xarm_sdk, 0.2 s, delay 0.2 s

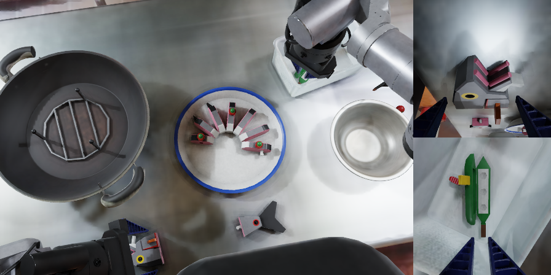R 524 -296 70, 16 -18 -97, -76 -65 0, 19. L 173 139 28, 5 -49 -87, 99 11 0, 87. Camera 155 11 838, 30 -5 -95, -17 -99 0
right.set_servo_cartesian([524.4, -296.3, 69.7, -180.0, -13.8, -49.4])
right.set_gripper_position(154)
left.set_servo_cartesian([173.0, 139.3, 28.4, 180.0, 29.6, 96.3])
left.set_gripper_position(712)

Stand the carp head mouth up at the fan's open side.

right.set_servo_cartesian([524.3, -296.2, 69.8, -180.0, -13.8, -49.4])
right.set_gripper_position(163)
left.set_servo_cartesian([174.6, 133.9, 18.6, 179.9, 29.6, 96.3])
left.set_gripper_position(722)
